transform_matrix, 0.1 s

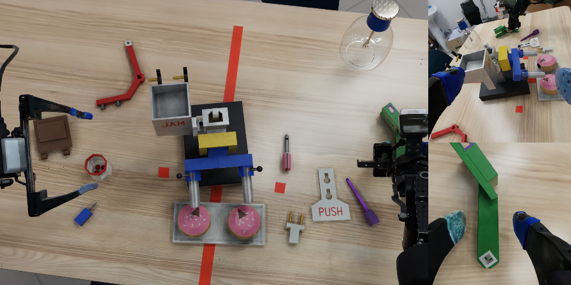R 385 -332 36, 64 -13 -75, 4 -98 21, 46. L 251 172 234, 25 -96 -13, -93 -20 -30, 91. Camera 60 -25 895, 32 4 -95, 12 -99 0
right matrix: 0.764 0.042 0.643 0.385 0.165 -0.977 -0.133 -0.332 0.623 0.208 -0.754 0.036; gripper: 0.046
left matrix: -0.263 -0.932 0.248 0.251 -0.201 -0.199 -0.959 0.172 0.944 -0.302 -0.135 0.234; gripper: 0.091

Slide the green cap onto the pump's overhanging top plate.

right matrix: 0.767 0.049 0.640 0.386 0.172 -0.976 -0.131 -0.333 0.618 0.211 -0.757 0.031
left matrix: -0.263 -0.932 0.248 0.251 -0.202 -0.198 -0.959 0.172 0.943 -0.303 -0.136 0.234
